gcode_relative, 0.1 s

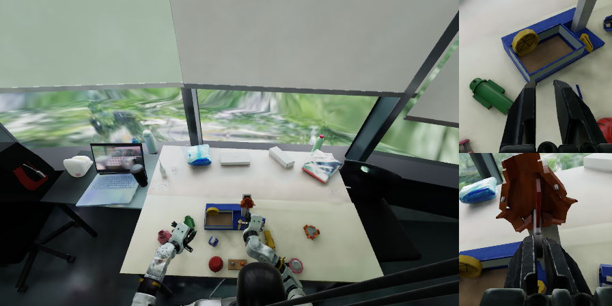R 388 7 149, 97 12 -23, 6 -97 -24, 6. L 290 235 159, 75 -44 -49, -50 -87 0, 12. Camera -73 66 1016, 70 4 -71, 6 -100 0

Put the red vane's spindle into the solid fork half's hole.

T1 G91 G1 X1.4 Y-0.7 Z0.3 A0.0 B0.0 C0.0 S0.0
T2 G91 G1 X0.0 Y0.0 Z0.0 A0.0 B0.0 C0.0 S13.0
